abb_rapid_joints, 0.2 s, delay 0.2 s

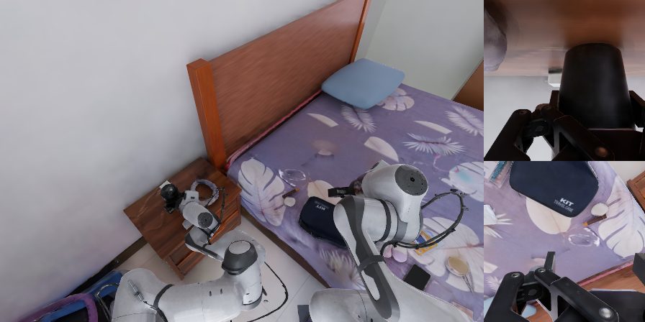R joints -4 -63 -7 -161 -2 126 -8, 346 -361 401, 47 1 -88, 3 100 2, 89. L joints -81 89 54 -120 -122 184 11, 580 375 47, 63 63 -45, -71 71 0, 76. Camera -106 -4 1115, 66 0 -75, -2 -100 -2
T_ROB_R: MoveAbsJ [-4.1,-63.1,-6.6,-160.9,-1.8,125.6,-7.5], vmax, fine, tool0;
T_ROB_R: g_MoveTo 88.7;
T_ROB_L: MoveAbsJ [-81.1,89.0,54.4,-120.3,-121.7,183.9,11.4], vmax, fine, tool0;
T_ROB_L: g_MoveTo 76.4;

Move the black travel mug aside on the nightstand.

T_ROB_L: MoveAbsJ [-81.1,89.1,54.6,-120.2,-121.7,183.8,11.5], vmax, fine, tool0;
T_ROB_L: g_MoveTo 88.8;
